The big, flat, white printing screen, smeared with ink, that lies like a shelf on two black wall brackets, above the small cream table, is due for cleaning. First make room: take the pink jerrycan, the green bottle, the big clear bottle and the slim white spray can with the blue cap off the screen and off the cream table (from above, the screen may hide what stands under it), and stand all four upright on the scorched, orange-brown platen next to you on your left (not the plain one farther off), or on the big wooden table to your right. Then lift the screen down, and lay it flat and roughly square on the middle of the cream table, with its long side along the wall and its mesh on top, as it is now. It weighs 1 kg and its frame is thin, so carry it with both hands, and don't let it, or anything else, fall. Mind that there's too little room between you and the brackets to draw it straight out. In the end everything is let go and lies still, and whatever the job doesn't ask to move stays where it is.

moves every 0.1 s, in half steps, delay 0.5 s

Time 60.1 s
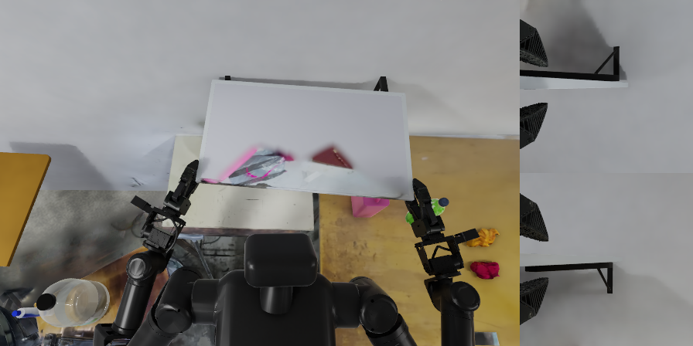C568 R617733340481497598500600503043e610726194 L452732356542496591499400496042e405749215

R497502510 L503502508
R499502508 L503502508
R499502508 L503502508e505512510
R499502508 L503502508e505512510
R499502508 L503500508
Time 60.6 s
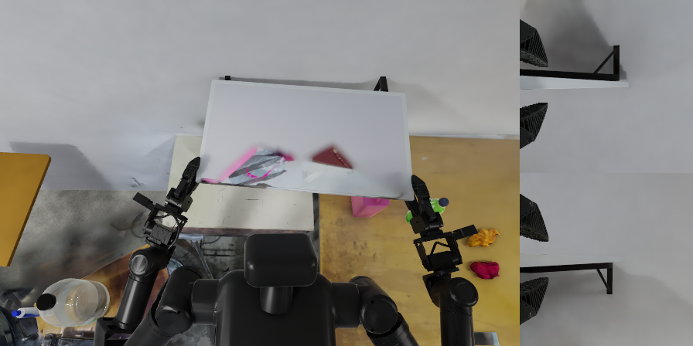C568 R616733342481497598500600503043e611727196 L453732359542496591499400496042e404750218

R499502508 L503502508
R497502510 L503502508
R499502510 L503502508
R498502506 L504500506
R500502502500500500460 L502502504498500500460
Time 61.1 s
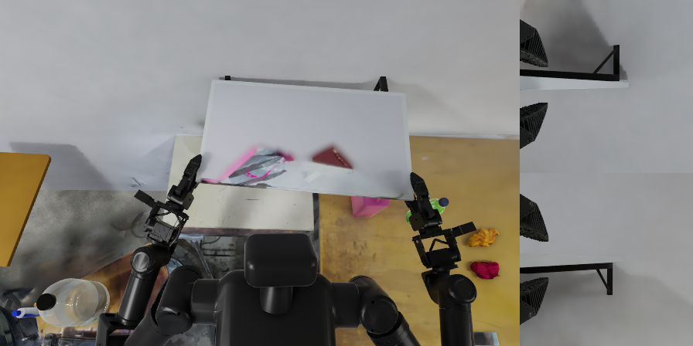C568 R616733345481497598500600503043e613727197 L454732361542496591499400496042e404752220

R500502502500500500460 L500502502500500500460
R502502500500500500467 L502500500500500500469
R502500500500500498486 L502500500500500500488
R502502500500500498488 L502498500500500500488
R502502500500500500488 L502498500500500500488
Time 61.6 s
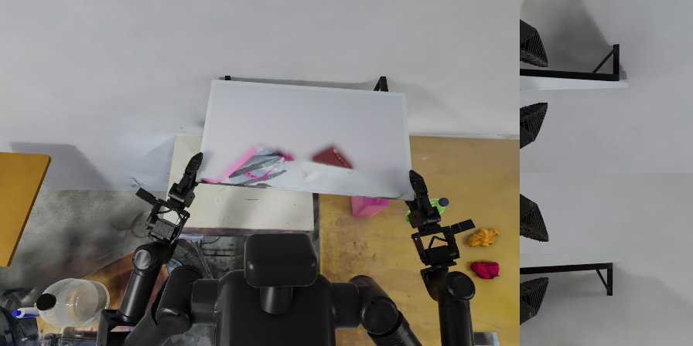C568 R615733346481497598500600503038e614728199 L455732363542496591499400496037e404753223

R502502500500500500488
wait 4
R506472500 L506470496
R512444501502498500490 L512442495502500502490
R528438504508498501490 L528434496510500503490
R542444507512498501490 L540438497514500501490
R540464507510500501490 L538460499508500501490
R532472502506500498490 L532470498506500500490
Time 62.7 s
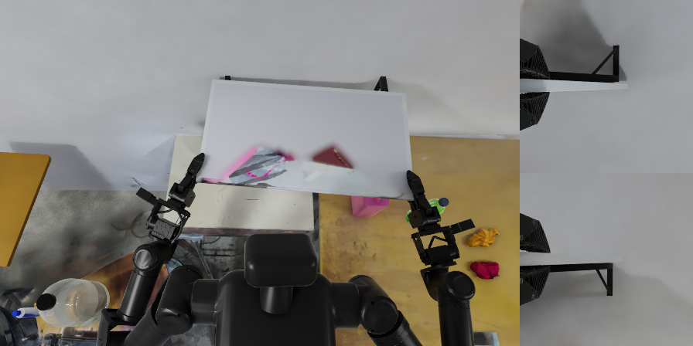C568 R616733346480497598500600503013e614728199 L455731363542497591499400497013e404754223

R530476500 L530478498e517522519
R530474500 L528480498e521524518
R528476500506502500490 L528480498
R530476500 L528478498506500498490
R530474500 L528478498506502498490
